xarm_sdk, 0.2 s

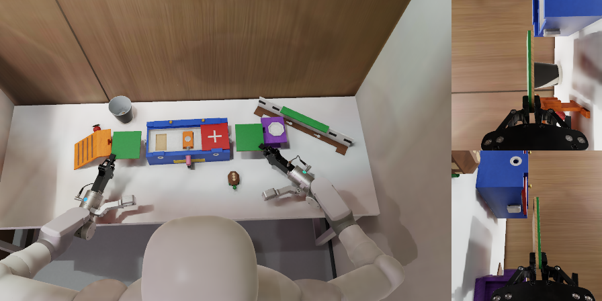R 546 -187 96, 70 72 1, -1 0 100, 7. L 522 341 95, 95 -32 1, 1 1 -100, 7. Camera 1 -25 1228, 43 -2 -90, -3 -100 1
right.set_servo_cartesian([545.7, -186.6, 96.3, 89.7, 0.5, 135.7])
right.set_gripper_position(83)
left.set_servo_cartesian([521.8, 340.8, 94.6, -89.4, 0.7, -108.8])
left.set_gripper_position(84)

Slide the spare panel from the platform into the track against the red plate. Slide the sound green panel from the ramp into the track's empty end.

right.set_servo_cartesian([564.2, -175.4, 82.2, 89.3, 0.8, 138.2])
right.set_gripper_position(0)
left.set_servo_cartesian([543.7, 334.4, 79.3, -89.3, 0.7, -108.0])
left.set_gripper_position(0)
